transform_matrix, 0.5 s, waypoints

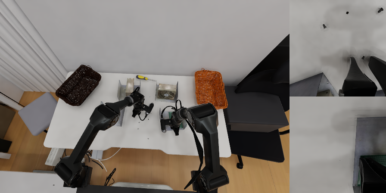R 297 -194 17, -1 0 -100, 99 12 -1, 5. L 398 38 17, 1 0 -100, -91 40 -1, 29. Camera 0 -25 1021, 46 2 -89, 5 -100 0
right matrix: -0.125 0.992 -0.007 0.297 0.992 0.125 -0.001 -0.194 0.000 -0.007 -1.000 0.017; gripper: 0.005
left matrix: -0.403 -0.915 0.013 0.398 -0.915 0.403 -0.004 0.038 -0.002 -0.013 -1.000 0.017; gripper: 0.029

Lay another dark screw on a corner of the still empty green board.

right matrix: -0.121 0.993 0.006 0.301 0.993 0.121 -0.002 -0.194 -0.003 0.006 -1.000 0.021; gripper: 0.000
left matrix: -0.409 -0.913 0.006 0.395 -0.913 0.409 0.000 0.036 -0.003 -0.006 -1.000 0.014; gripper: 0.030
